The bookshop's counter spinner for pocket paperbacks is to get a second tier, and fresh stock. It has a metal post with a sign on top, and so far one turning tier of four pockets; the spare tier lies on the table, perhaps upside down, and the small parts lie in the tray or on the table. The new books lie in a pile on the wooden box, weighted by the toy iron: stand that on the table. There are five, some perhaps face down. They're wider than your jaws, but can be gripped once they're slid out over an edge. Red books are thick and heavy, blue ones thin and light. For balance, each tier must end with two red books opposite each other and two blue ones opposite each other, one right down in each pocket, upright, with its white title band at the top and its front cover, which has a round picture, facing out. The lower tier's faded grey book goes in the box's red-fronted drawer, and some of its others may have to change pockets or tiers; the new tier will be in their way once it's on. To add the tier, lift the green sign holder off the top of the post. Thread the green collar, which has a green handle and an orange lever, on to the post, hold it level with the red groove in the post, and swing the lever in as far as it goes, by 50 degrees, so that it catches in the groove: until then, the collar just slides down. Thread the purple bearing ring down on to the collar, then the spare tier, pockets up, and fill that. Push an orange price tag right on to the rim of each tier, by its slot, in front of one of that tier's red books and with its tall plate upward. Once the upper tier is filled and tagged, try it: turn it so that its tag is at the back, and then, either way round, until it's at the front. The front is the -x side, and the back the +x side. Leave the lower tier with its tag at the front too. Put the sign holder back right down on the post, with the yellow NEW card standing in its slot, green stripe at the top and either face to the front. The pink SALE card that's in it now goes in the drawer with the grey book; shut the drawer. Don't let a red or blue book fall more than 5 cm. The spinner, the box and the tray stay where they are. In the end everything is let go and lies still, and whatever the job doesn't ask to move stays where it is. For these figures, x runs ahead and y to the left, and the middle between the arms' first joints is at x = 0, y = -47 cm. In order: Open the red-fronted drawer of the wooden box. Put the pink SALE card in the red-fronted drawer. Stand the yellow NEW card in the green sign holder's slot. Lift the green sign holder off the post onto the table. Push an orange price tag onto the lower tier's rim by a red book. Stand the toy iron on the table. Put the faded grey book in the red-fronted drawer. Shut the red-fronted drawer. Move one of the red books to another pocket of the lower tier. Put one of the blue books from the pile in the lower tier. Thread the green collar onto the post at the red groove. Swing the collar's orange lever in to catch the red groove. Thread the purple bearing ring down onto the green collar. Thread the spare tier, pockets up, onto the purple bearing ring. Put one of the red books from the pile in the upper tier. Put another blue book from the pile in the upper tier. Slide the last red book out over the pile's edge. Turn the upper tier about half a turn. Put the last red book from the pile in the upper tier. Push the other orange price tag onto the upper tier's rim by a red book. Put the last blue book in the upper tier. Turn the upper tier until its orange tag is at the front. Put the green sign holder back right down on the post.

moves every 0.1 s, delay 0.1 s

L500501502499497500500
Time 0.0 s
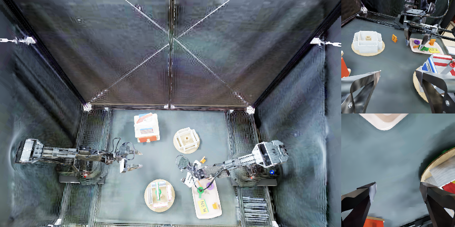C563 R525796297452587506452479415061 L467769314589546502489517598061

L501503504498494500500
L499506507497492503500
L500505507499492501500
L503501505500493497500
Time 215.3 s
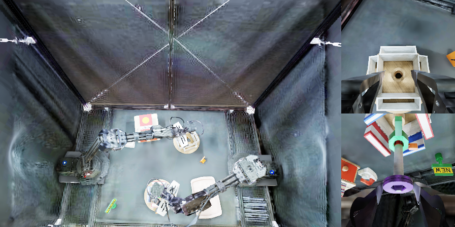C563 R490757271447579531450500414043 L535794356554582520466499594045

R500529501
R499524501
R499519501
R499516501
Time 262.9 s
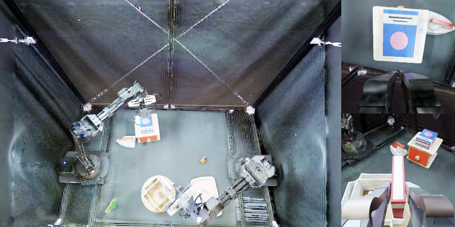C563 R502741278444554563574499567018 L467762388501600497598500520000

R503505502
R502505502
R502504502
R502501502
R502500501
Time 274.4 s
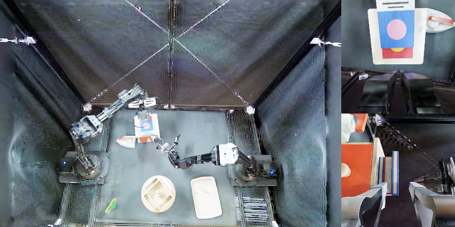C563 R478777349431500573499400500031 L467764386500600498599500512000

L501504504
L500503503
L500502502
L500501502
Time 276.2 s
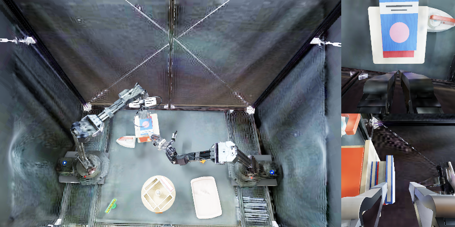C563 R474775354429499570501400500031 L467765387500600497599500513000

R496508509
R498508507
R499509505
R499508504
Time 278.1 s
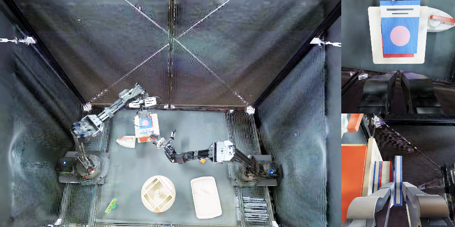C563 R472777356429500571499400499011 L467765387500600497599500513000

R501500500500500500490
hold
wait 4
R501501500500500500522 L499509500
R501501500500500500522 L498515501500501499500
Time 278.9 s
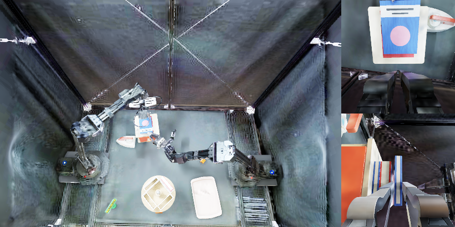C563 R472777356429500571500400499013 L467765387500600497599500513000

R500500500500500500516 L497520500
L497515500
L499512498
L499512497
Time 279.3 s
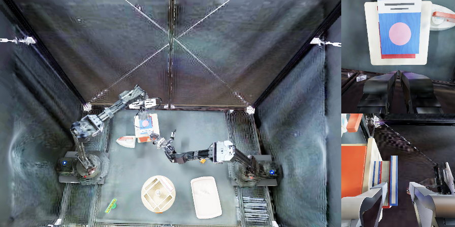C563 R472777356429500571500400499031 L467770388501600498599499512000

L499512497
L499512497
L499511497
L499512497
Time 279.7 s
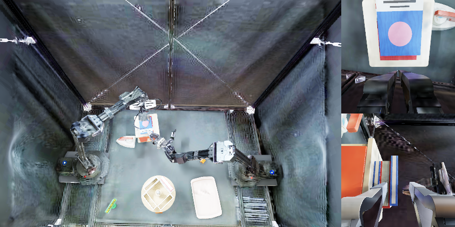C563 R472777356429500570500400499031 L467773388501600498599499512000

L499511497
L499509497
L499506497
L499505497
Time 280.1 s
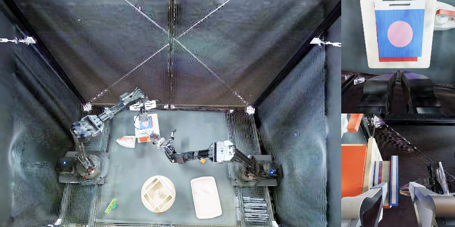C563 R472777356429500571499400499031 L467775388501600498599499513000

L499505497
L499505497
L500505497
L499504497
L500502498
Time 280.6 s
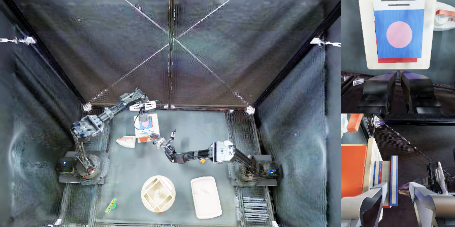C563 R472777356429500571499400499031 L467776388501600498599499512000

L500501498
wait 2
R499502500 L501503496499501501500
R498503499500502500500 L502505493
R497504499 L502504489
R495504498500502500500 L503502487
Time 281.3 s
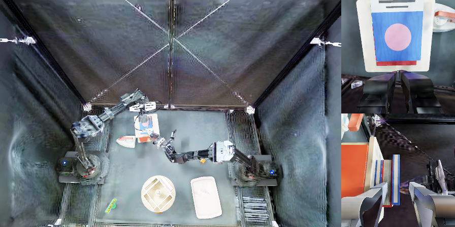C563 R473778357430501572499400500031 L466778386500600496599501512000

R495502496 L503499485
R496500497 L503496484
R497499497 L503496484
R497498497 L504496485
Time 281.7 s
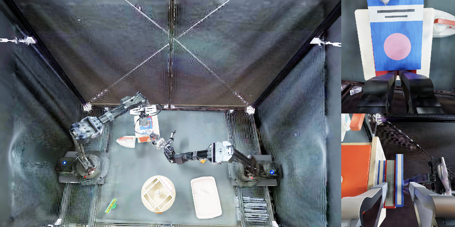C563 R472779357431501573499400500031 L467779382499600496599501511000

R497499497 L504494491
R497498497 L503492496501500498500
R498499498 L501486506
L499480514
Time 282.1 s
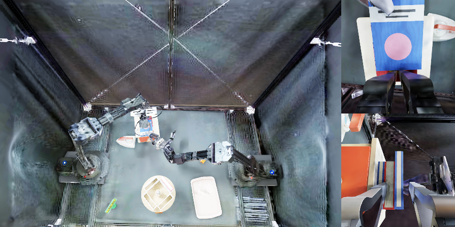C563 R472778356431501573499400500031 L467779379499600496599501511000

L500482514
L499482515
L500482513
L499481513
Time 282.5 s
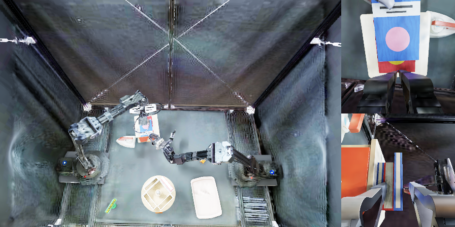C563 R471778356431500572499400500031 L467774382500600496599501510000

L499483512
L500486510
L500487509
L500488509
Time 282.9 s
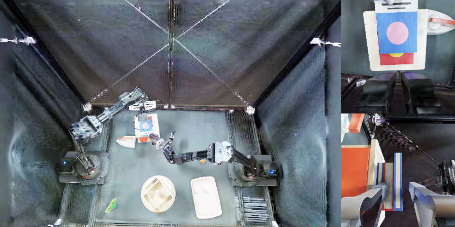C563 R471778356431500572499400500031 L467769384500600496599501510000

L500488509
L500489508
L500490508
L500493506
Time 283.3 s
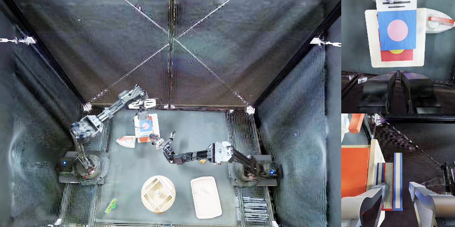C563 R471778356431500572499400500031 L467767386500600496599501510000

L500495505
L500496505
L500496505
L500496505
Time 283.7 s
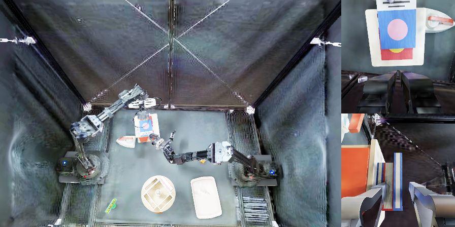C563 R471778356431500572499400500031 L467766386500600496599500510000

L500496503
L501498501
hold
hold
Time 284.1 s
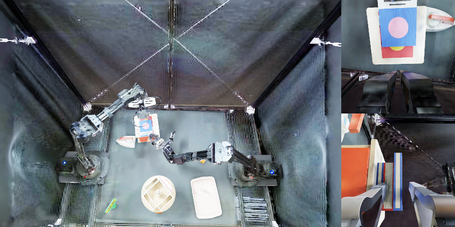C563 R471778356431500572499400500031 L467765387501600497599500511000

hold
hold
R500500500500500500469
R500501499500500500469
R500500500500500500483
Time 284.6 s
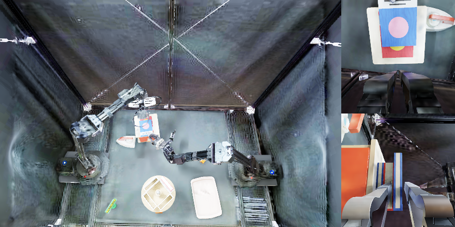C563 R471778356431500572499400500014 L467765387501600497599500511000

R500501500500500500490
R500501500500500500490
R500501500500500500490
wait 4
R500495498
R500489496
R501482487499499500490
R502475480498498501490
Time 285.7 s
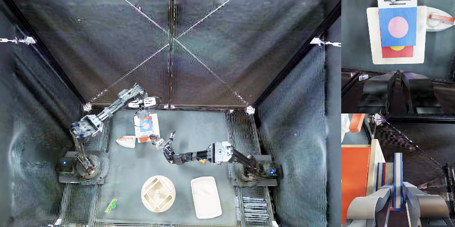C563 R471778356431501573499400500011 L467765387501600497599500511000

R503470476494494502490
R503472476489490503490
R504472479485488503490
R505473479483487503490
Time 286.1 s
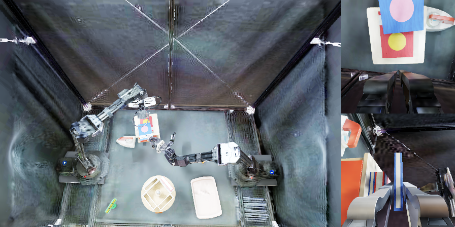C563 R471772349427505568500400507011 L467765387501600497599500511000

R506472478483487503490
R507474479483487503490
R507473479483488502490
R507473480483488502490
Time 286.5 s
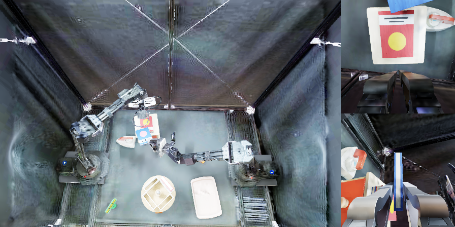C563 R472764339416517551500405531011 L467765387501600497599500511000

R508473479482489501490
R508474479483489500490
R508473478482488500490
R509474477482488500490
